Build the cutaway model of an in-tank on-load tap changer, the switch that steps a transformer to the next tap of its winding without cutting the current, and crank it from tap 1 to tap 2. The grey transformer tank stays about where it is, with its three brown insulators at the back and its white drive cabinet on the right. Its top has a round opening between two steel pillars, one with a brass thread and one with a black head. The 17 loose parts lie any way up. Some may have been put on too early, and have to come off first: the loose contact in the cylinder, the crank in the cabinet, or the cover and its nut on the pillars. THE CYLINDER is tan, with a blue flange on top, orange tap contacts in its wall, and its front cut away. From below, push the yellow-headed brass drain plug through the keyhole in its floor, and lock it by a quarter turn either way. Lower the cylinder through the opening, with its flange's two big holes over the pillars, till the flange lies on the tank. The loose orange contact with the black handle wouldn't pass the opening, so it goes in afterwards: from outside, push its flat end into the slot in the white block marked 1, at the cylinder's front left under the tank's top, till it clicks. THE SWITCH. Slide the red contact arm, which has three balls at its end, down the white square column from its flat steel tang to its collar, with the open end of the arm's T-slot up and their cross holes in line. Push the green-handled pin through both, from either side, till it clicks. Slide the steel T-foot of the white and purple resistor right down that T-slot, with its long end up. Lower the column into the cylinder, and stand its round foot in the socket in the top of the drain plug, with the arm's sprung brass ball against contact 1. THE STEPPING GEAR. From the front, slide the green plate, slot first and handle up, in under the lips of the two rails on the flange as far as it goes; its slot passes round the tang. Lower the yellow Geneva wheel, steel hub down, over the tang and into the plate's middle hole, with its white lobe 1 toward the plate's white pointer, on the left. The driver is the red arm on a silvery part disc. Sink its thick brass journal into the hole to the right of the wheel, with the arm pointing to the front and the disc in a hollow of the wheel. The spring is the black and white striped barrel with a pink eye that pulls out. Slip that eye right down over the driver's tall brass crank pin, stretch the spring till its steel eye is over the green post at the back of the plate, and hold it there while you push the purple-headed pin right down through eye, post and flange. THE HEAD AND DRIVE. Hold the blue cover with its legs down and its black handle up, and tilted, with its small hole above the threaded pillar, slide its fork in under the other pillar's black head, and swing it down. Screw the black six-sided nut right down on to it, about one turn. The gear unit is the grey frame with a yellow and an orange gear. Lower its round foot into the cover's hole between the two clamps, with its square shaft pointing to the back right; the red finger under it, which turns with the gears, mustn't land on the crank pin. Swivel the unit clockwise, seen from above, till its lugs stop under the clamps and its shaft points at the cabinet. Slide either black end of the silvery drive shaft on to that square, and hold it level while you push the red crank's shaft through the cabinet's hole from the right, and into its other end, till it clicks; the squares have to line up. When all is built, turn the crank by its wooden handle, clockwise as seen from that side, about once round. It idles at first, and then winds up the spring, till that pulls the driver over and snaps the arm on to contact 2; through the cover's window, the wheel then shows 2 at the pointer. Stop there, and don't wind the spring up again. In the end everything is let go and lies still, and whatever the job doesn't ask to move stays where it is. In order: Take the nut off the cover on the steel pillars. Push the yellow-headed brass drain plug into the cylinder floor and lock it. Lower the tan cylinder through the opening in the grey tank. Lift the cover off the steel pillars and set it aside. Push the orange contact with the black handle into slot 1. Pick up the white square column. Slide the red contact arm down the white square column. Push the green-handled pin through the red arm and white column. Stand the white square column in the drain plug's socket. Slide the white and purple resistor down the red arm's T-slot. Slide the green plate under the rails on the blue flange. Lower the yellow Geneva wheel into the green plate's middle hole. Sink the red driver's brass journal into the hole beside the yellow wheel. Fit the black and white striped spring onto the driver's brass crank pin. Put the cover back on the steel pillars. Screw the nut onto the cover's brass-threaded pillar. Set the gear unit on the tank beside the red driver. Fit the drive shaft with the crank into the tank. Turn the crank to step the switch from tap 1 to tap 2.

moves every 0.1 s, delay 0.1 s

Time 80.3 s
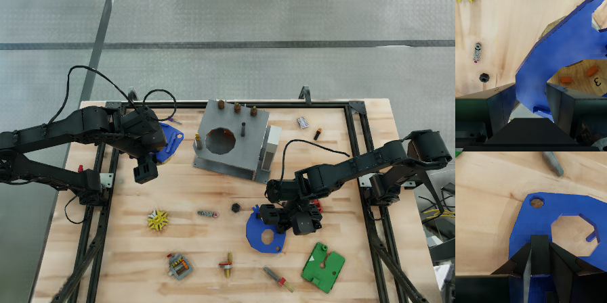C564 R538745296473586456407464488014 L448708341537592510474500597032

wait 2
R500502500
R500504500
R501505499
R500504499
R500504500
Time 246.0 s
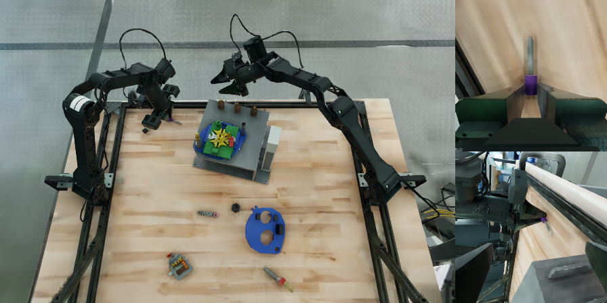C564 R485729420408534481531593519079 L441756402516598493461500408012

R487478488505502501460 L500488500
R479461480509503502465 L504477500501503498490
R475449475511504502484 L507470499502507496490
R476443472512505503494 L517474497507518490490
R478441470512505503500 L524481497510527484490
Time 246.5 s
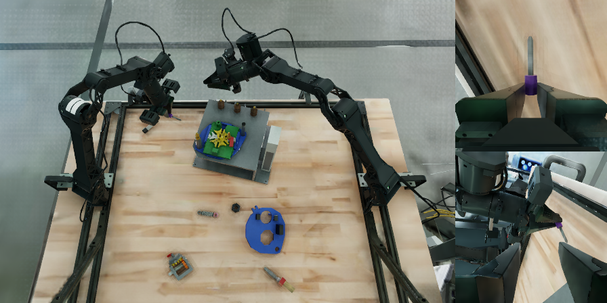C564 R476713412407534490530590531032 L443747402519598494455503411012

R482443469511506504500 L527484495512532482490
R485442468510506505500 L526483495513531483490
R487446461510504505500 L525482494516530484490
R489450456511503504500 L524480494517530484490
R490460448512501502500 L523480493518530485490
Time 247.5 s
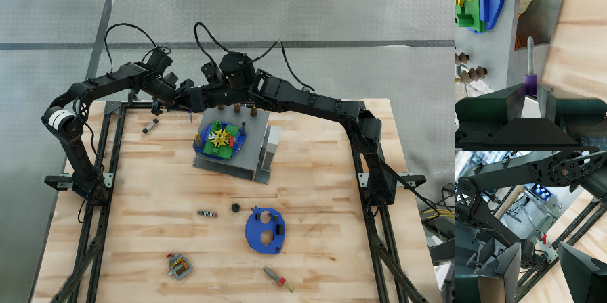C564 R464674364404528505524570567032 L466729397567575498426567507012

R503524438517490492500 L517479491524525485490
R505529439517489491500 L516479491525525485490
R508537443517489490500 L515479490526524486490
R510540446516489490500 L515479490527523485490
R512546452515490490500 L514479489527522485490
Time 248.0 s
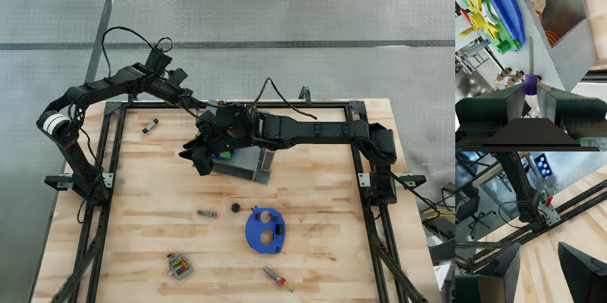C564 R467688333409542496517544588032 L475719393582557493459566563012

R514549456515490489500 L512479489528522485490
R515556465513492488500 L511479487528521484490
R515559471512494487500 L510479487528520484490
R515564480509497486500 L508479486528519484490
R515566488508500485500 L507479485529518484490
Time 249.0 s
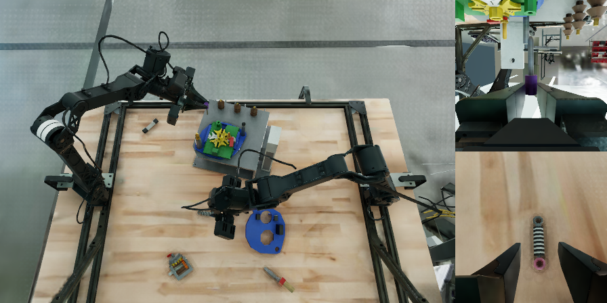C564 R486745311437578504513506599032 L483702382593528477524500597012

R502506500
hold
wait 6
R495507500501500499500
R491513500
R492514501501501499500
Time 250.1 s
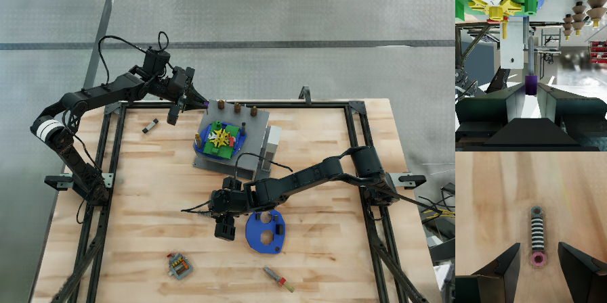C564 R485749311439579505513504599032 L483702383593528477524501597012

R494512501
R493508501
R494507501
R497505501
R498504500
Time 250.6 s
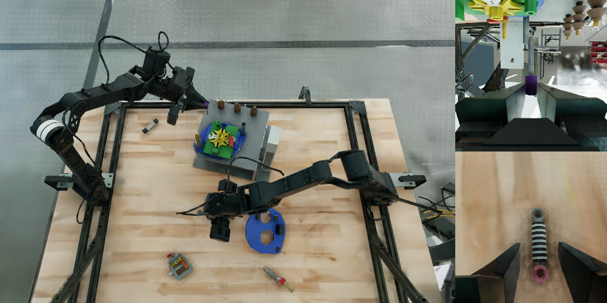C564 R482754311440580506514503599032 L483702383593528477524501597012

R497504499
R497505501
R497505500
R498504501
R498502500
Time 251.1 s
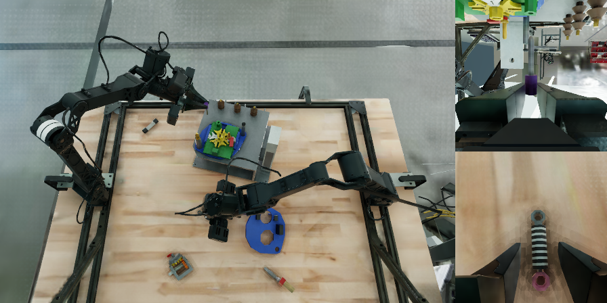C564 R481756312440580506514503599032 L483702383593528477524501597012

R498503500
R499502500
hold
R500501500501500500469
R500501500501500500469
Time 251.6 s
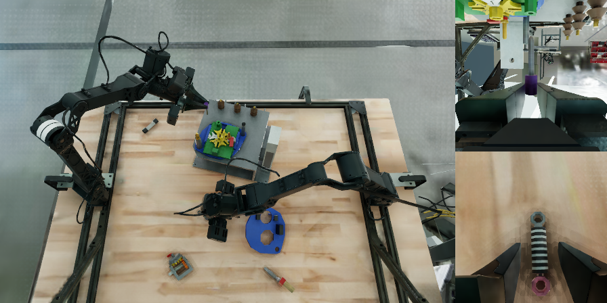C564 R480756312440580506514503599025 L483702383593528477524501597012

R500501500500500500482
R501500499500500500488
R501500500500500500488
R501501500500500500488
R501501500
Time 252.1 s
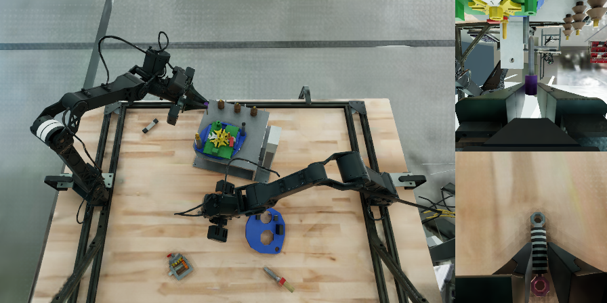C564 R480756312440579506514502599013 L483702383593528477524501597012

hold
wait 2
R501495500 L491501512500496500490
R500488500 L482501525500492500490
R498473504499502501490 L477502533500490500490
R497463507499503502490 L478502532500490500490
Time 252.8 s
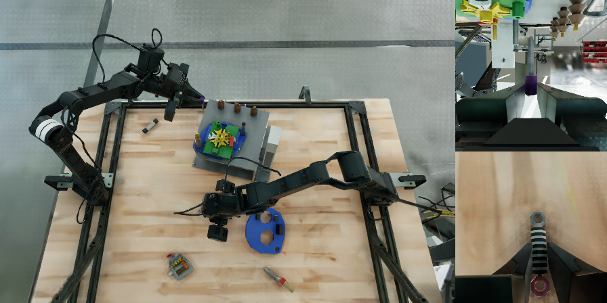C564 R481753312440580507514502599013 L478702389595528484517500599012

R493450522497510505490 L487501518500494500490
R489444534495515508490 L496500506
R491441542494518509490
R494440542494517509490
R499441542494517509490
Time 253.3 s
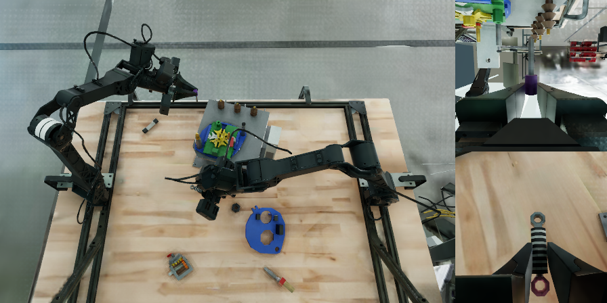C564 R476728326434574515534512593013 L474702395596527490510500599012

R502441543495517509490
R509447547496519507490
R515452551496520506490
R523474556497522499490
R528494560499523493490
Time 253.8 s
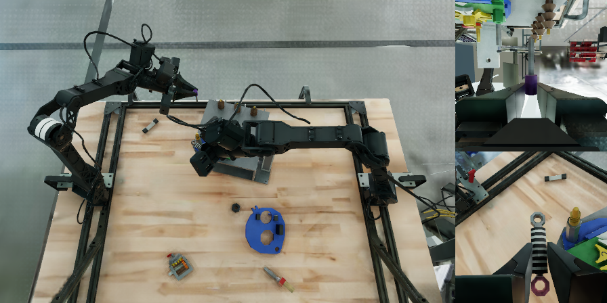C564 R478702349433567532560523577013 L474702395596528490510500599012

R531524552502519485490
R530545544503515481490
R524542530502510483490
R519529522502507487490
R509512511501503494490
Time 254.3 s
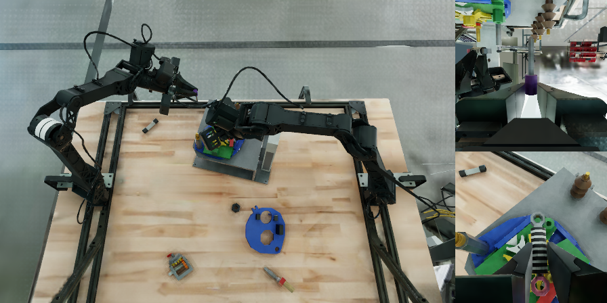C564 R492715372463579549582503558013 L474702395596528490510500599012

R503504504
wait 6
R499501500
hold
R499503500
R499504500
R500506500
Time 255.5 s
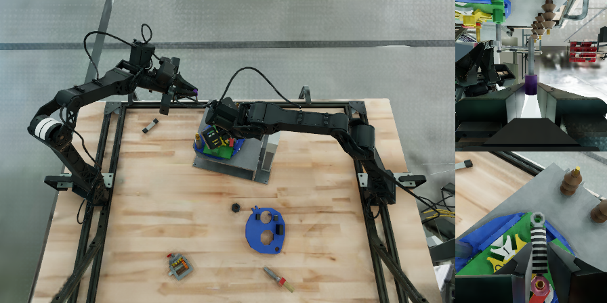C564 R494717374466579551583500556012 L474702395596528490510500599012

R500505500
R500505500
R500505500
R500504500
R500504500
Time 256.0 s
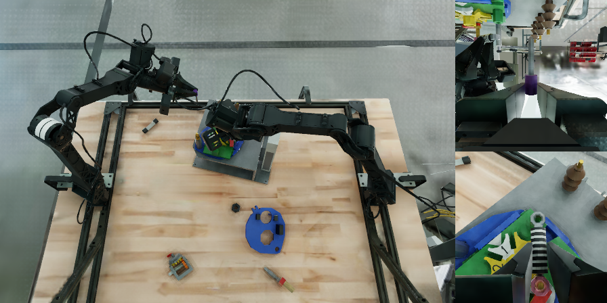C564 R494720374466579550583500556012 L474702395596528490510500599012

R500504500
R500505500
R500505500
R500504500
R500504500
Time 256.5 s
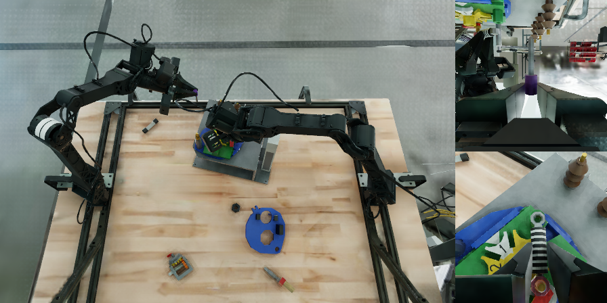C564 R494722374466579550583500556012 L474702395596528490510500599012

R500505500
R500505500
R499503500
R499502500
hold
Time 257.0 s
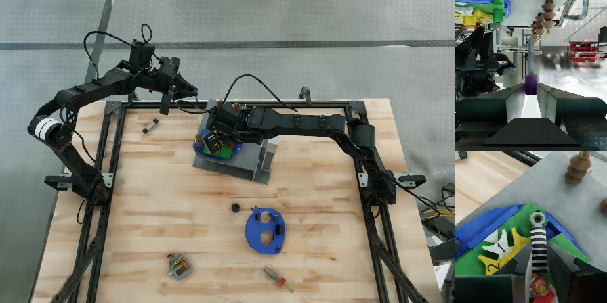C564 R494724374466579551583500556012 L474702395596528490510500599012

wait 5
R499500504501500501490 L508502493500502500490
R497499507 L515503486500504500490
R498500506 L519504482500505500490
R499500503 L519503483500505500490
L520503483500505500490
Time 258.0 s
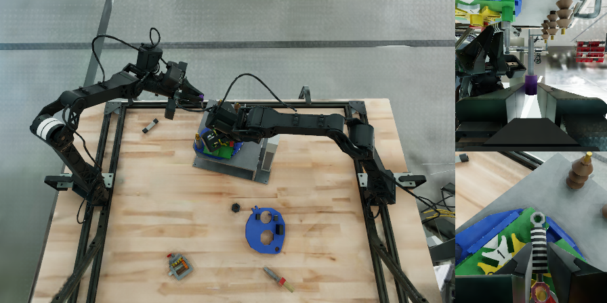C564 R493724375465579551582500557012 L479703390595528485516500599012

L518502484500504500490
L512501490
L509500493500502500490
L509501493500503500490
L509501492
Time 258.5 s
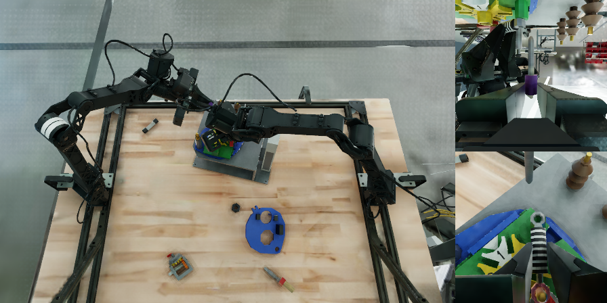C564 R493724375465579551582500557012 L487705384594528480521501598012

L507501493501502500490
L506500495
L504501497
L503502498
L503503498500501500490
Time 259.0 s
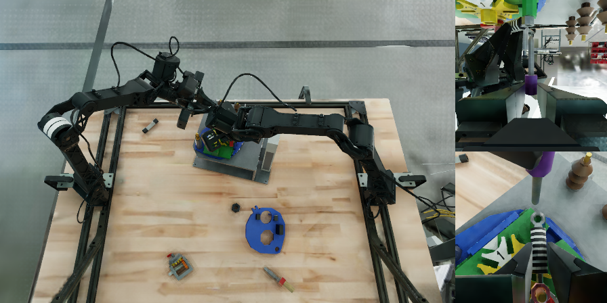C564 R493724375465579551583500557012 L490705381593528477524500597012

L502504498
L503503498
L501502499
L501501500
hold
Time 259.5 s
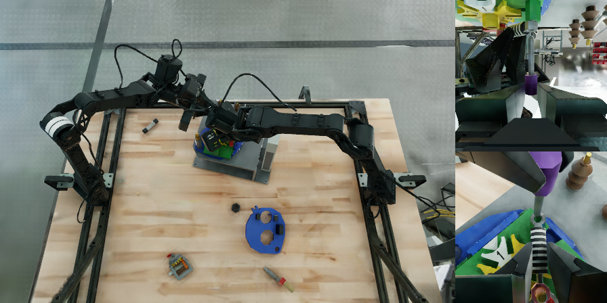C564 R493724375465579551583500556012 L491707380593528476525500597012

hold
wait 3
L500500500500503499490
R499500500 L501501499499505499490
L501502500499504499490
L500504500
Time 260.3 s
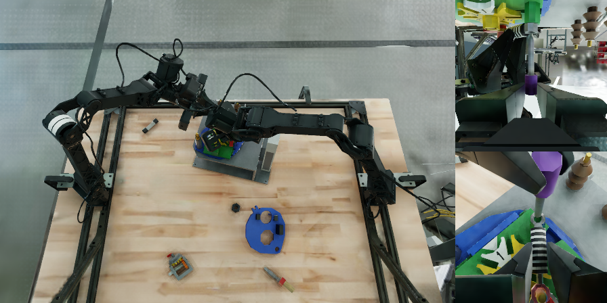C564 R493724375465579551583500556012 L491708380592527473528501596012

L500505500
L500504500
L500505500
L500505500
L500505500
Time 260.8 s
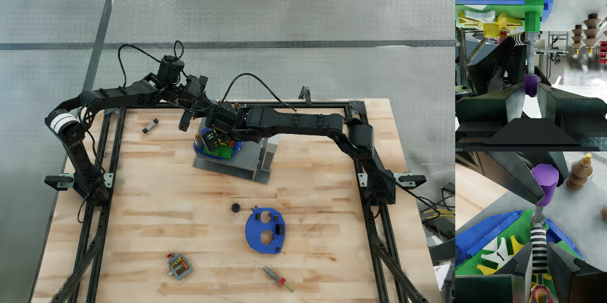C564 R493724375465579551583500556013 L491710380592527472529501596012

L500504500
L501505499
L500505500
L500505501
L500505500
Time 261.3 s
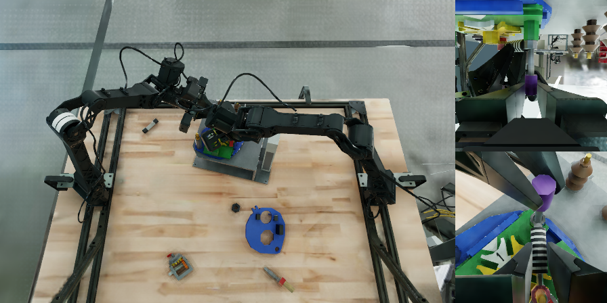C564 R493724376465579551583500556013 L491712380592527472529501596012

L500506499
L500505500
L500506499
L500506499
L500506500
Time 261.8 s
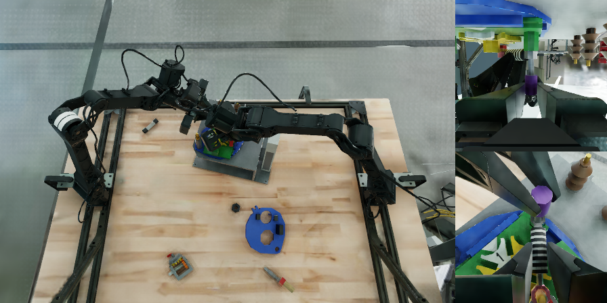C564 R493724376465579551583500556013 L491714380592527472529501596012

L500505500
L500506500
L500506500
L500506499
L500506500
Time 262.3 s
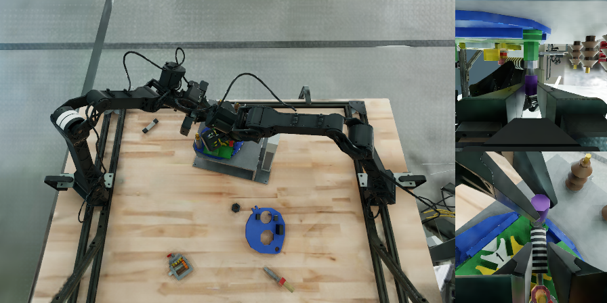C564 R493724376465579551583500556013 L491717380592527472529501596012

L500506500
L500505500
L500504499
hold
hold
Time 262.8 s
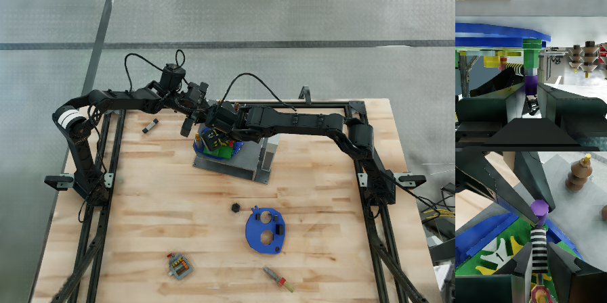C564 R493724376465579551583500556013 L491718380592527472529501596012

hold
L500502500
hold
L500502500
L500503500
L500503500
L500502500
L500502499
hold
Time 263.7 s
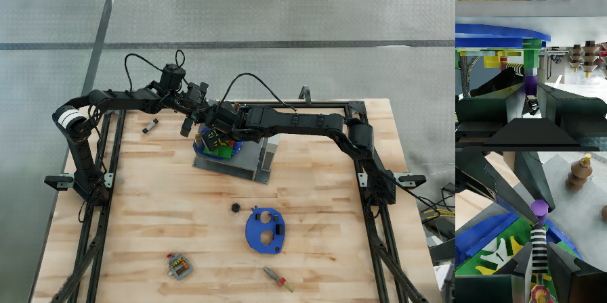C564 R493724376465579551583500556013 L491718380592526472529500596012

hold
L500502500
L500502499
L500502499
R500500500501500500514 L500502500500500501514
R500500500501500500511 L500502500500500501511
R500500500500500500509 L500502499500500501509
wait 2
L501498501
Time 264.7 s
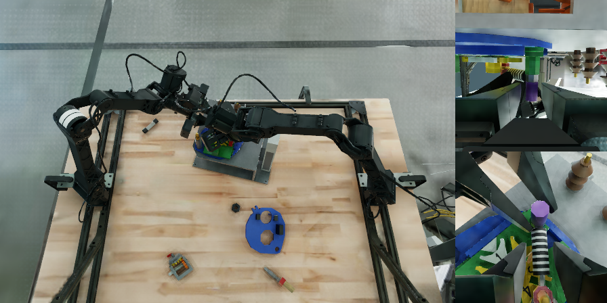C564 R493724376465578552583499556023 L491720380592528472529501596022

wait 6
L493497502
L485495505500499499500
L481494505
L481494505500500499500
R503495497 L489496502
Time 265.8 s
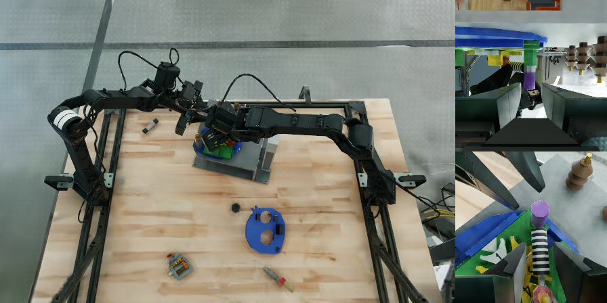C564 R493724376465578552583499556023 L486718382592527473528500596022

R505490494 L497499500
R508483488500500501509
R510479485500500501509
R510478480502491498506
R508481475503483495500
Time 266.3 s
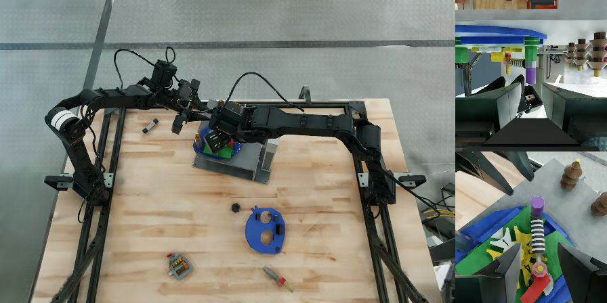C564 R496717371464578551582500558031 L484717382593526473529500596022

R504487473507473494500
R501492473509467493500
R502500471510464492500
R505505469510464491500
R509513466509464490500
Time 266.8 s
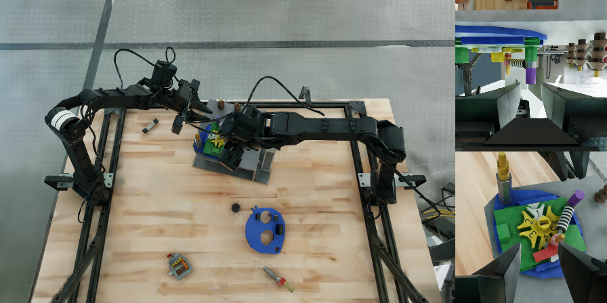C564 R498712357450578537542484589032 L484717382593526473529500596022

R511514465508465489500
R514517464508465490500
R516518463508464491500
R519520463508463492500
R520520462507463492500
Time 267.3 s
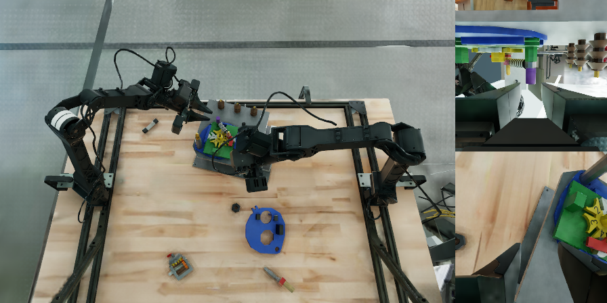C564 R505720339446583514478471593032 L484717382593526473529500596022

R524521463506463493500
R526520463505463495500
R528520464505463496500
R530520463505462497500
R532519464504462499500
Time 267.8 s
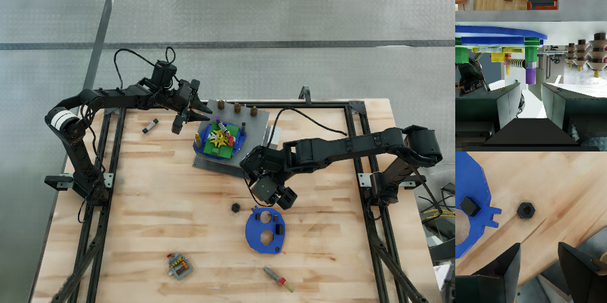C564 R518729321454588487424469558032 L484717382593526473528500596022

R534519465502462500500
R536517467501462502500
R538517467501462503500
R532513473501469504500
R524509479500477503500
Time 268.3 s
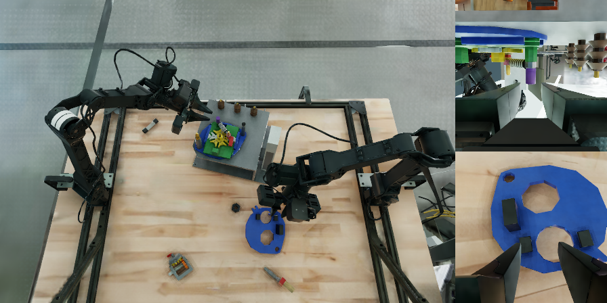C564 R536737305469587462406466499032 L484717382593526473528500596022

R512504490499489501500
R504502497500497500500
hold
hold
hold
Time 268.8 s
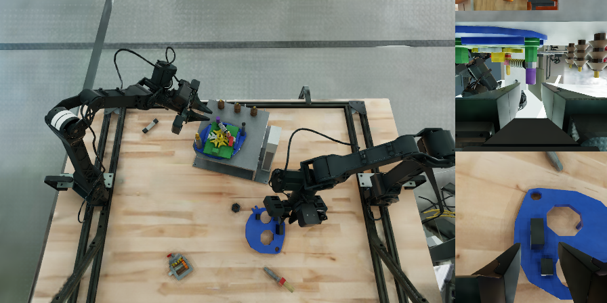C564 R541739301473586458408464486032 L484717382593526473528500596022

hold
R497508497
R495514494
R495514493499499500500
R496512494
R497510495
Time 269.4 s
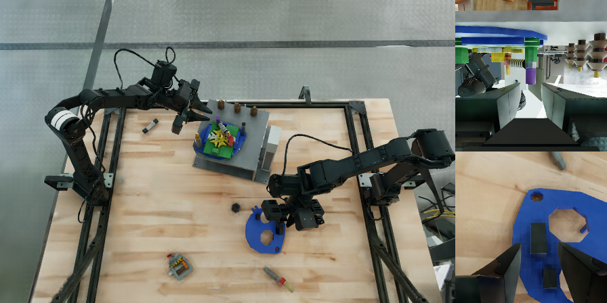C564 R539743299473586457408464486032 L484717382593526473528500596022

R497508495
R499505498
R499503498
R499505498
R499505497
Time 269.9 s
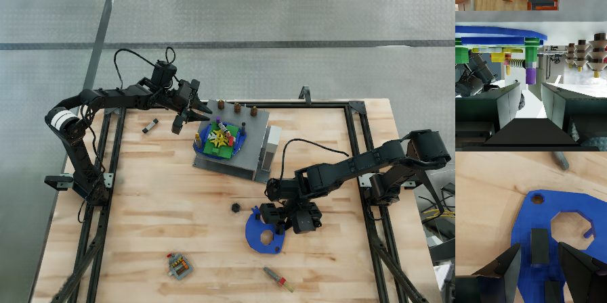C564 R538746297473586457408464486032 L484717382593526473528500596022

R499505497
R499504498
R499503499
R499502499
hold
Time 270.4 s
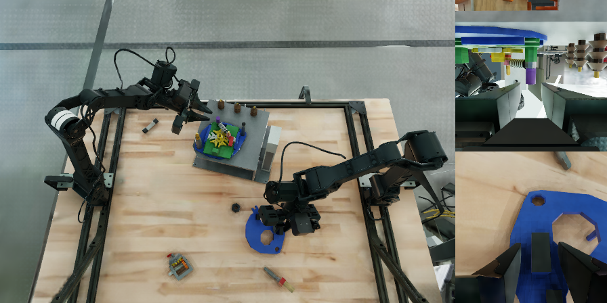C564 R538748296473586457408464486032 L484717382593526473528500596022

hold
R500500501500501500469
R500500500500500500469
R501501500500500500481
R500501499500500500487
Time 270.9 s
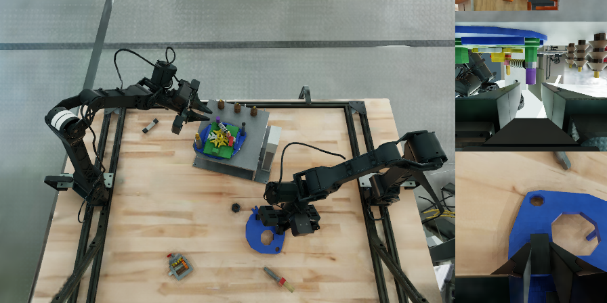C564 R537748296473586457408464486014 L484717382593526473528500596022

R501501500500500500487
R500500500500500500487
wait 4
R501494500 L482494516502489506500
R501488500 L464489532503477512500
R495476503499503501490 L454487540505471515500
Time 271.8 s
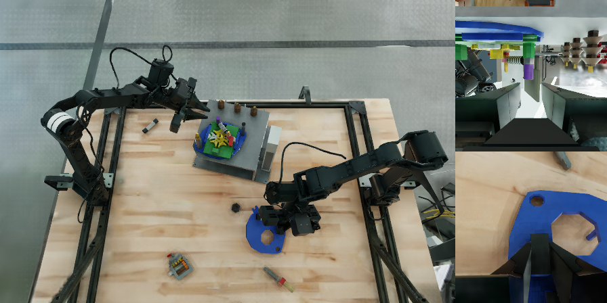C564 R538747296473586457407465487014 L480715386593531481520500598022

R490468505499506502490 L455488538505472515500
R471463517495518505490 L473492522503484509500
R455464527491529508490 L491497507501495503500
R449462535488535510490
R452460535487534510490
